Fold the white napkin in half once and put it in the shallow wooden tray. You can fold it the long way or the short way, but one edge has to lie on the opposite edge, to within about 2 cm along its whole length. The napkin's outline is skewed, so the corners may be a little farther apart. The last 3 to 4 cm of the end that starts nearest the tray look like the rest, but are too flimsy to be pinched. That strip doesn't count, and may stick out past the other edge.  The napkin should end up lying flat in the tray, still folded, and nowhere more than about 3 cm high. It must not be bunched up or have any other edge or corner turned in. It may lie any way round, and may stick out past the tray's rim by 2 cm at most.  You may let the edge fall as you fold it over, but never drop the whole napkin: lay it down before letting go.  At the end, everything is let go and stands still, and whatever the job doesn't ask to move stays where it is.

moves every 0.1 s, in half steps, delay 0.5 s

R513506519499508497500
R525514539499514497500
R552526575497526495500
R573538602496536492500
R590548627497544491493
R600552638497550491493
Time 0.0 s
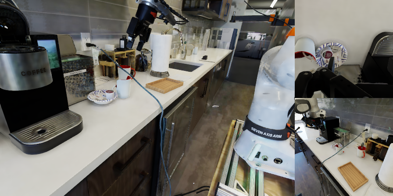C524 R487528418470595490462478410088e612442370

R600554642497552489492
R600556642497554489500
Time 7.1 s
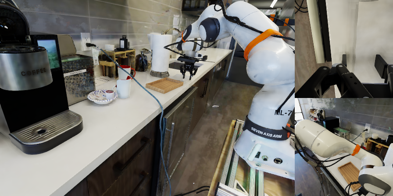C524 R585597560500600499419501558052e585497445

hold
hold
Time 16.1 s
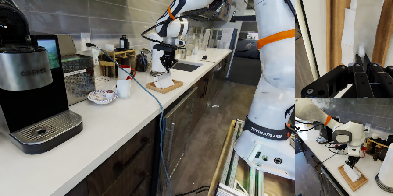C524 R537573514502600501422501562009e573460409

R477526533498500506491
R477526533496500505491
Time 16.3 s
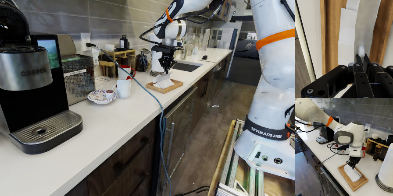C524 R536575515503600501422502563009e572461411

R478526531496500505491
R480522529496500505491
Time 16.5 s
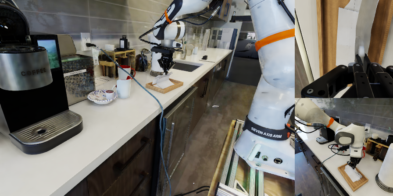C524 R535577516503600501422501563009e571462412

R483518526496500507491
R484512524498500508491
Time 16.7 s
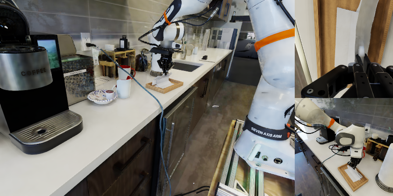C524 R535578517503600501422501563009e570463413

R487510523498500508491
R487508521498500506491
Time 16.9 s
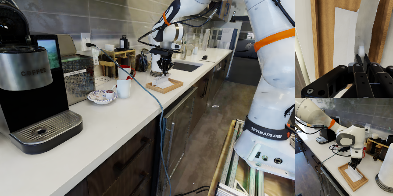C524 R534579517503600501422502563009e569464413

R487508521496500505491
R485508521496500505491
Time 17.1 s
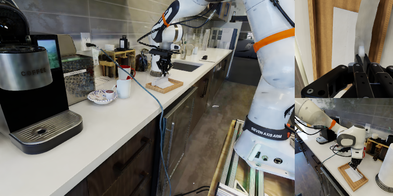C524 R534580518503600501422502563009e569465414

R487510521496500505491
R488510519496500505491
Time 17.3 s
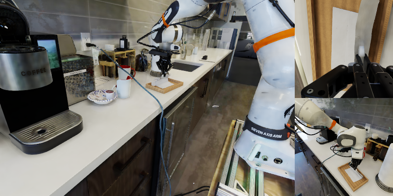C524 R533580518503600501422502563009e569465414

R488510519496500505491
R488510519496500505491
R488510519496500505491
R488510519496500505491
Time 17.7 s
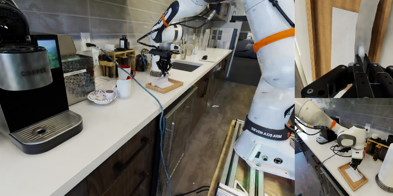C524 R533580518503600501422501563009e569465414

R488510519496500505491
R491508516496500505491
R492504512
R494500505
R494496500
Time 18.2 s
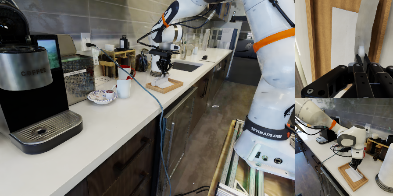C524 R533580519503600501422501563009e569466415

R494494498
R497494497
